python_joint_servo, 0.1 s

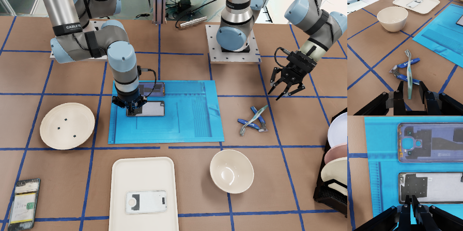R joints 108 -76 125 -140 -90 -164, 403 -111 32, 0 0 -100, -1 100 0, 7. L joints -29 -79 -144 -62 52 116, 381 446 109, 44 -46 -77, -75 -66 -3, 33. Camera 853 -12 814, -48 7 -88, 4 100 7
right.servo_j([1.878, -1.326, 2.189, -2.449, -1.579, -2.855])
right.gripper.move(0.007)
left.servo_j([-0.504, -1.373, -2.518, -1.078, 0.907, 2.019])
left.gripper.move(0.033)

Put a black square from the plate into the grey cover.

right.servo_j([1.876, -1.303, 2.198, -2.478, -1.579, -2.857])
right.gripper.move(0.000)
